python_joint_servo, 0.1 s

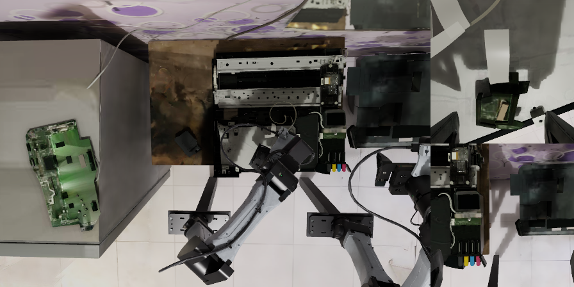R joints -12 77 99 -85 -6 -11, 273 -273 323, 47 0 -88, 0 -100 -1, 98. L joints -44 101 80 -68 0 -18, 235 4 116, 2 -1 -100, -43 -90 1, 67. Camera 399 96 1118, -12 7 -99, -1 -100 -7
right.servo_j([-0.213, 1.345, 1.729, -1.477, -0.105, -0.185])
right.gripper.move(0.098)
left.servo_j([-0.766, 1.769, 1.394, -1.178, 0.000, -0.320])
left.gripper.move(0.067)

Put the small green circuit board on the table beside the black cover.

left.servo_j([-0.762, 1.784, 1.307, -1.100, 0.001, -0.309])
left.gripper.move(0.066)
